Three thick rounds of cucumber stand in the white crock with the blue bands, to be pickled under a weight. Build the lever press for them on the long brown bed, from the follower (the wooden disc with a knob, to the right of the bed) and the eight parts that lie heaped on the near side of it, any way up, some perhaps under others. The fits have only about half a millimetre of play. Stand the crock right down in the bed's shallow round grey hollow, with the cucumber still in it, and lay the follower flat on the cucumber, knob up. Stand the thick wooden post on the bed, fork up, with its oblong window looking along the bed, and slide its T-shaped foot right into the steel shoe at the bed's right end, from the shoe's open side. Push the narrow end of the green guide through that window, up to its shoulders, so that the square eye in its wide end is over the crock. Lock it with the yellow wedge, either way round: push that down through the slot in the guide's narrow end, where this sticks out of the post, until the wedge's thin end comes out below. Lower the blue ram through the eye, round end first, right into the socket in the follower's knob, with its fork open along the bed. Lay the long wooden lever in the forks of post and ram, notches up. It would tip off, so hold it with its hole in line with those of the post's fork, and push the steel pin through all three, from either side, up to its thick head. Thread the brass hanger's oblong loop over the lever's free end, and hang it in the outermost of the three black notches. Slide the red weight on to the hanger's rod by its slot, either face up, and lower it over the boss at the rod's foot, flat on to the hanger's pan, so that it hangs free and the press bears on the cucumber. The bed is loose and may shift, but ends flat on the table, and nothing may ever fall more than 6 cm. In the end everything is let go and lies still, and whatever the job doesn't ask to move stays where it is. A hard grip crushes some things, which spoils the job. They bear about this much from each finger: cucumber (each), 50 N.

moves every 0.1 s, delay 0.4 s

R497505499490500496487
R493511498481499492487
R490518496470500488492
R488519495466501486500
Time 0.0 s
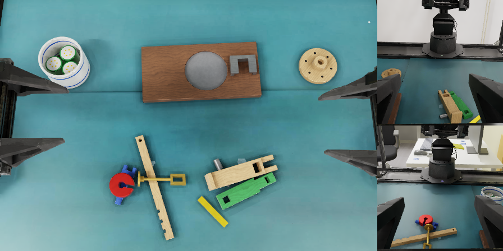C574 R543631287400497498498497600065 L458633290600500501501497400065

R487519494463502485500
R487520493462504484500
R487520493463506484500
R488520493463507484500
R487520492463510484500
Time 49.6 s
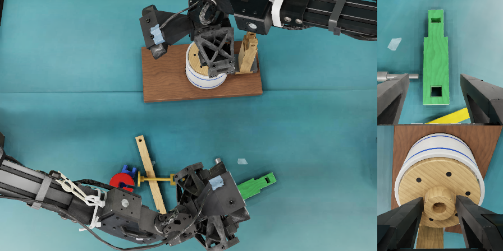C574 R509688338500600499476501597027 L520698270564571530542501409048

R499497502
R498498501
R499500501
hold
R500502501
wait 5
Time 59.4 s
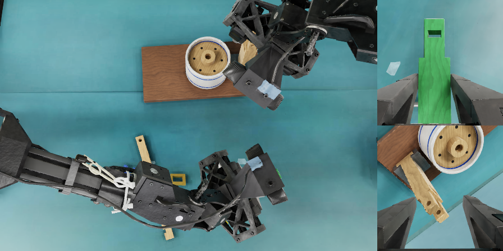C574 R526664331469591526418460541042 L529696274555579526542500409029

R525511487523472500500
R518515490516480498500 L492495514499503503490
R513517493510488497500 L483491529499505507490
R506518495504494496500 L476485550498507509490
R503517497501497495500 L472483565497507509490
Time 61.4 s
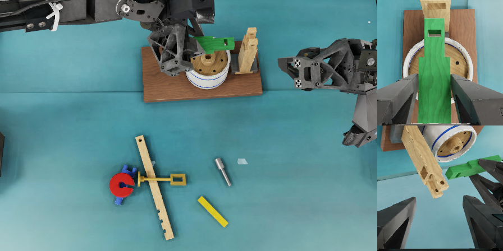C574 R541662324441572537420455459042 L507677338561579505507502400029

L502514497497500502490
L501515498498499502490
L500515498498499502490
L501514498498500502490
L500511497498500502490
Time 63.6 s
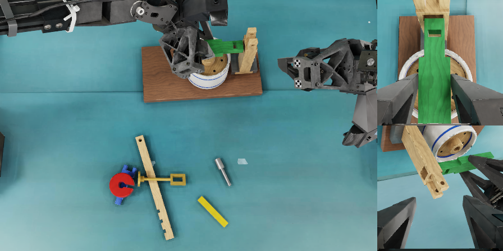C574 R541662324441572537420456459042 L511680338560580504507500400029

L502499500
L502500500
L503499500
L503499500
L503499500
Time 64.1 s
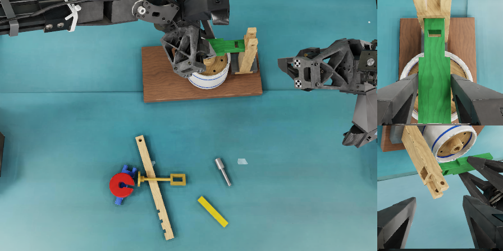C574 R541662324441572537420456459042 L511680338560580504507500400029

L503499500
L503498500
L502499500
hold
hold
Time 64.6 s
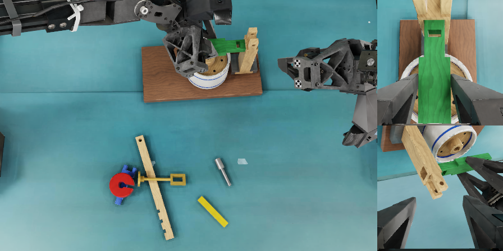C574 R541662324441572537420456459042 L512680338560580504507500400029

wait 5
L503500500
L506501500
L508501500
L508500501
L508500500
L508500501
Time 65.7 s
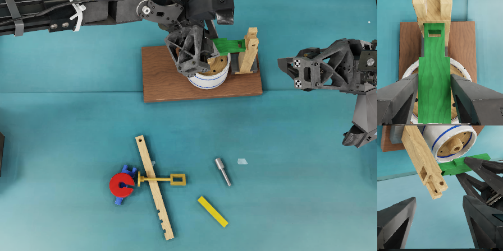C574 R541662324441572537420456459042 L513680338560580504507500400029

L508500500
L508500501
L505499500
L505499500
L506499500
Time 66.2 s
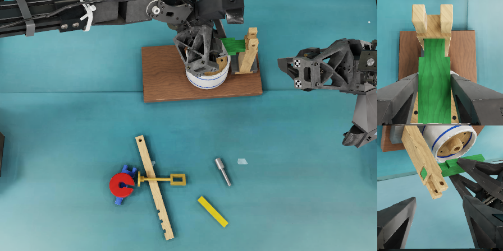C574 R541662324441572537420456459042 L517680339560580504507500400029

L505499501
L506499501
L506499501
L504499501
L502499500
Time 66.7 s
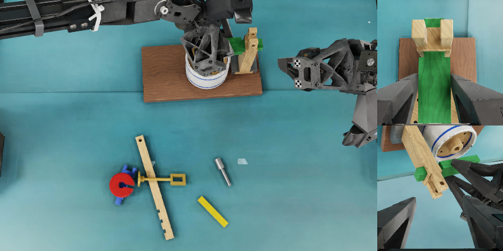C574 R541662324441572537420456459042 L520680339560580504507500400029

L502500499
hold
hold
hold
hold
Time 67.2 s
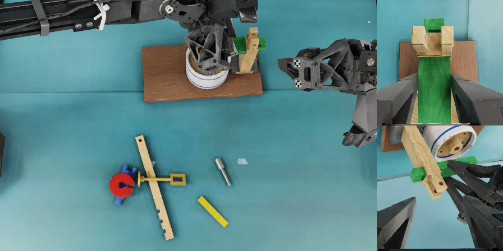C574 R541662324441572537420456459042 L521680339560580504507500400029

hold
R492498490491506502490
R484497480481512504490
R478497468473519504494
R476499462469523502500
R476502460469526499500
R477504462469528497500
R477506465471530495500
R478507468472531493500
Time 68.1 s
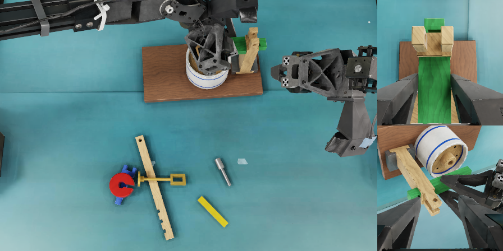C574 R536662316444578529417446487033 L521680339560580504507500400029

R478508470475532491500
R478509471477533489500
R479510471479535488500 L501497501
R478510472480535488500 L500494502
R479511473483536487500 L500494502500499499516
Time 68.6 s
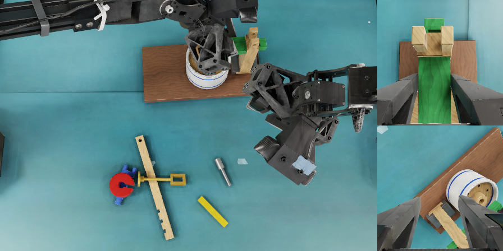C574 R527666301461591513424460551033 L521680339560580504507500400029

R479511474484536486500 L500495502500499498516
R479511475486536486500 L494490502500499499514
R478511476488536485500 L486485501
R479512478490537484500 L479476499
R479513479491537483500 L475469500
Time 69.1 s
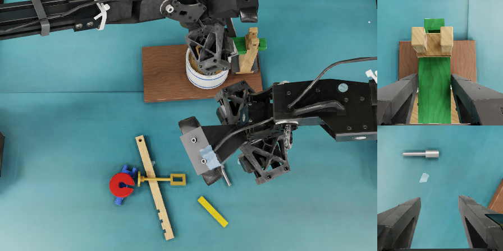C574 R518673288484599499463495593033 L522680339560580504507500400036

R480514482493536483500 L481477502
R480515484495535482500 L487488505
R482516487497533482500 L491496505
R484517489498531483500 L493496505
R489516491499522488500 L494495505
